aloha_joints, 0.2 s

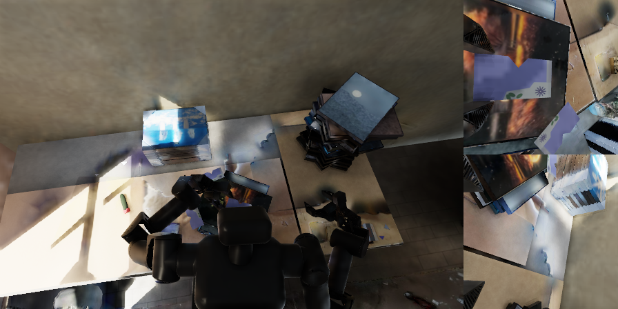R joints 29 -14 -42 -138 0 44 71, 327 -358 285, 67 45 -59, 54 -84 -4, 103. L joints -20 39 -41 -120 -15 34 -79, 315 35 193, -16 -55 -82, -96 28 0, 63. Camera -101 36 1538, 46 -1 -89, 1 -100 1
[-0.357, 0.673, -0.717, -2.086, -0.270, 0.596, -1.384, 0.61, 0.510, -0.244, -0.736, -2.410, -0.005, 0.767, 1.233, 1.00]

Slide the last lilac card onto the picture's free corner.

[-0.357, 0.673, -0.717, -2.086, -0.270, 0.596, -1.384, 0.56, 0.448, -0.319, -0.515, -2.429, 0.048, 0.807, 1.186, 1.00]
